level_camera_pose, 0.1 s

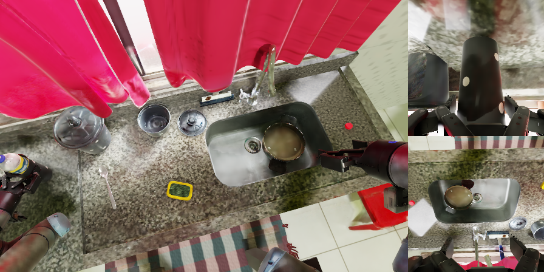R 320 511 170, -11 88 46, -97 0 -24, 88. L -632 776 187, -6 42 91, -100 -1 -6, 78. Camera 919, 0 93 37, 100 0 0
R580628293489588546403500476088 L342694297494542591400499494078

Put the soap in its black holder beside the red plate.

L335696295487541590401500485038
